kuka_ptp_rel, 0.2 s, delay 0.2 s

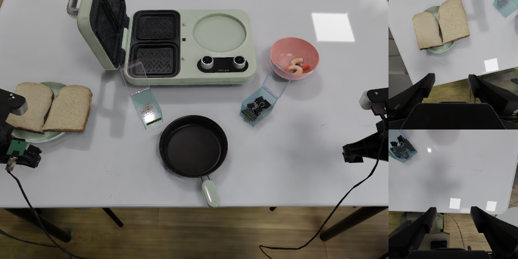R joints -12 73 -51 0 58 -16, 251 -337 141, 22 -6 -97, 8 -99 8, 70. L joints 11 73 -52 0 58 34, 251 356 151, 24 10 -97, -33 -93 -18, 69. Camera 17 10 680, 47 0 -88, -1 -100 0

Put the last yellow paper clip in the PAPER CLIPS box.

R: GRIP(70.3)
L: PTP_REL {A1 0.03, A2 0.05, A3 -0.05, A4 -0.07, A5 0.02, A6 0.12}
L: GRIP(70.1)
